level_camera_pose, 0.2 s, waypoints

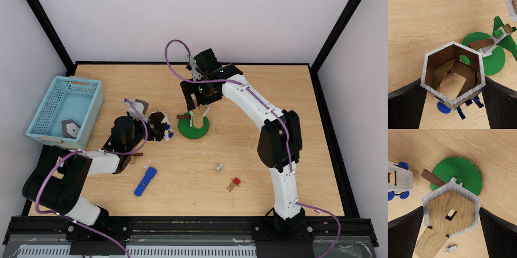R 22 814 574, -37 85 37, 86 16 48, 78. L -131 855 516, 46 28 84, 89 -24 -40, 70. Camera 963, 1 87 50, 100 -1 0
R505703394463585537586516548078 L467714379546528584589476460070

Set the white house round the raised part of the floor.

R503708395466587536587515546036 L467714379546528584589476460029
